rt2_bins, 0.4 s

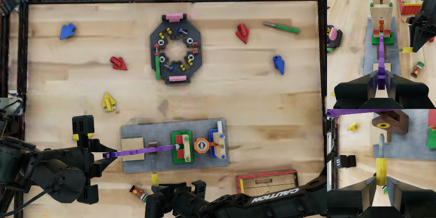R -158 38 73, 22 69 -69, 7 -71 -70, 15. L -65 138 156, 5 -65 -76, -100 -7 -1, 10. Camera 3 -4 870, 5 3 -100, 0 -100 -3

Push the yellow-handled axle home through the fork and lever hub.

0 128 128 128 128 128 128 255 128 123 125 128 128 128 255
